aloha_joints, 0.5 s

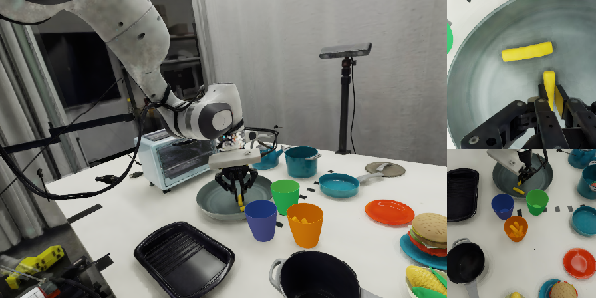R joints -1 42 3 -105 -4 148 -38, 636 27 25, 0 0 -100, -68 73 0, 16. Camera 186 -450 414, 62 71 -32, 70 -69 -16
[-0.013, 0.737, 0.056, -1.835, -0.068, 2.587, -0.657, 0.18]

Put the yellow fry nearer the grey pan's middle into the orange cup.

[-0.007, 0.637, 0.046, -1.871, -0.061, 2.525, -0.625, 0.00]
